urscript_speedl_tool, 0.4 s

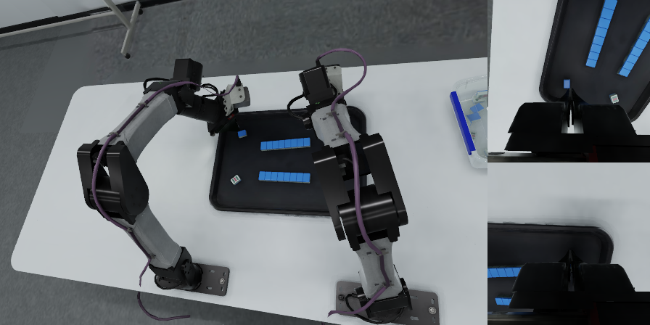R -27 814 445, 6 84 55, 100 -1 -9, 0. L -280 767 455, 56 82 10, 17 0 -98, 0. Camera 837, -29 87 39, 95 32 0

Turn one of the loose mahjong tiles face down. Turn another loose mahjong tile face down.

speedl(in_tool([-0.065, 0.010, -0.065, -0.04, 0.03, 0.01]), a=5) # right
rq_move(255) # right
speedl(in_tool([0.000, 0.000, 0.000, 0.00, 0.00, 0.00]), a=5) # left
rq_move(255) # left
